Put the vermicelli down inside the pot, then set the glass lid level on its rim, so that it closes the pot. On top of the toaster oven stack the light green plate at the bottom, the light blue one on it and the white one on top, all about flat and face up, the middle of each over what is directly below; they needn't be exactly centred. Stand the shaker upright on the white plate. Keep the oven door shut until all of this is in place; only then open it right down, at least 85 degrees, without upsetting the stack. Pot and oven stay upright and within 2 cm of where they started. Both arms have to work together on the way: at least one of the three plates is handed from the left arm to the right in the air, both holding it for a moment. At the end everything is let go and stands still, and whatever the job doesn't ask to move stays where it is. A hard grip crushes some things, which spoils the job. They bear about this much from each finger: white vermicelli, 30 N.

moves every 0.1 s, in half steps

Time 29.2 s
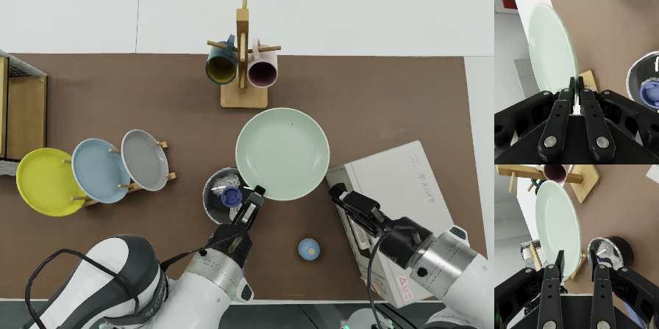C583 R546637251441560555544580460034e619586107 L511646253541559570470581449007e401581139

L512482506
L508490504
L504498502
hold
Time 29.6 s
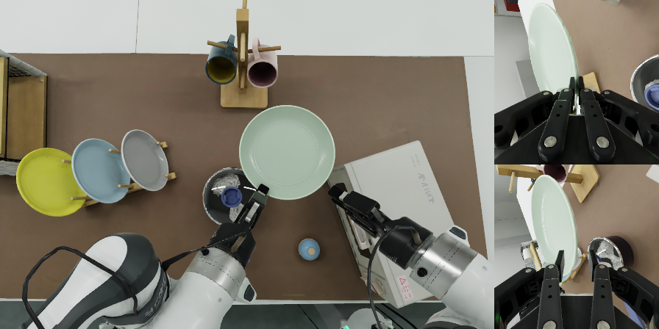C583 R546637251441560555544580460034e619586107 L513644254542559569470581449007e401581140

hold
hold
hold
hold
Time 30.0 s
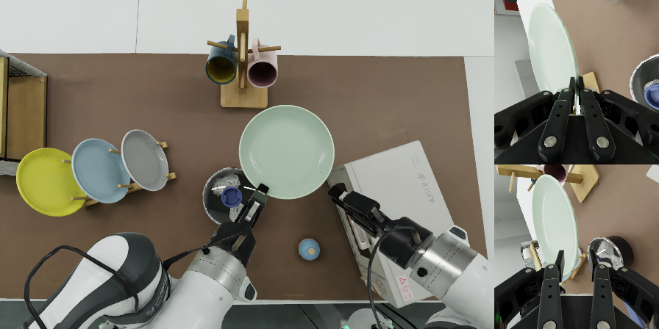C583 R546637251441560555544580460034e619586107 L513644254541559569470581449007e401581140

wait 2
R494510508
R488518518
R479532530
R469540543500500498500
R463540545
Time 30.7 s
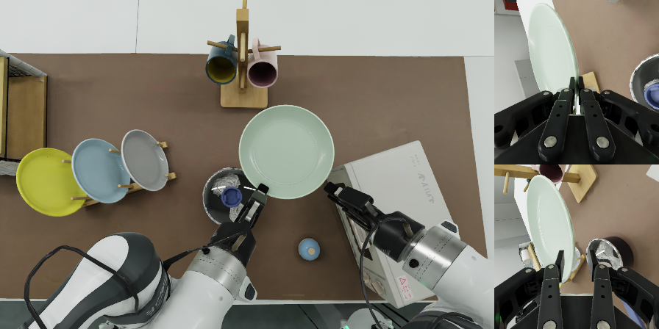C583 R544641254442561554544579458034e618584111 L512644254541559570470581449007e401581140

R463536543
R469526535
R479516524
R486506516
